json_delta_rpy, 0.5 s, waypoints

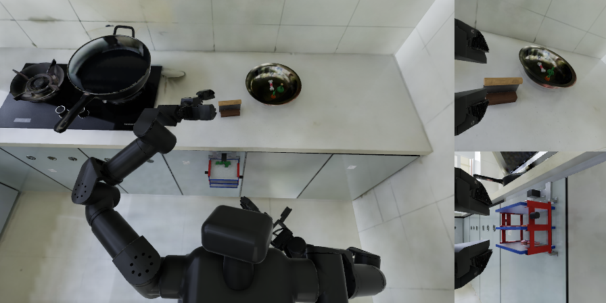R 333 -35 -188, 70 71 0, 0 0 -100, 39. L 625 100 161, 64 -52 -57, -70 -9 -71, 40. Camera -13 26 961, 47 1 -88, 3 -100 0

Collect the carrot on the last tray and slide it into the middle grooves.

{"done": true}
